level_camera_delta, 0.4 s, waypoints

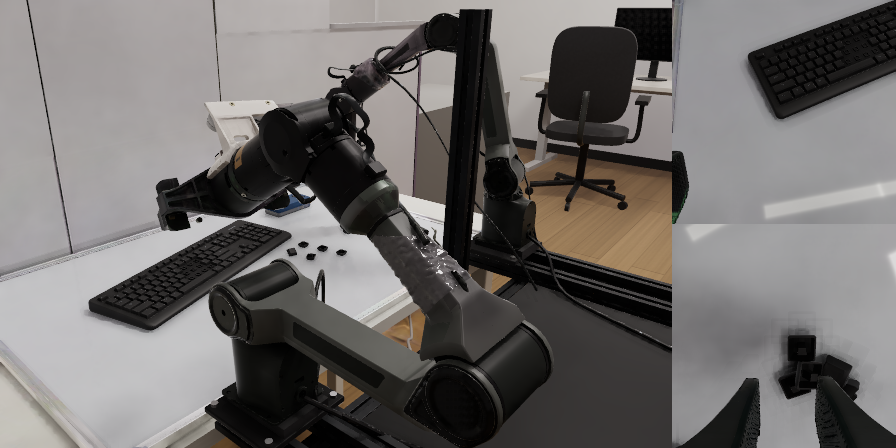R 10 405 1174, -2 100 3, 91 0 41, 25. L -153 227 631, -56 55 62, 76 5 64, 100. Camera 480, 0 36 93, 100 0 0

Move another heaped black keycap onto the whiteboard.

R503512513499495501499 L500500500500500500500
